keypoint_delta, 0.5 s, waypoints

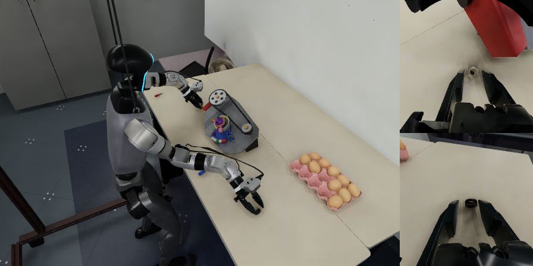R 202 845 534, 62 49 -62, -71 0 -70, 35. L 2 840 1136, 67 72 -18, -24 -1 -97, 33. Camera 863, 0 67 74, 100 0 0

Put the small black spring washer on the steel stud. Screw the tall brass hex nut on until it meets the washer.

R498503498502500501495500495 L500501500498502495501502504
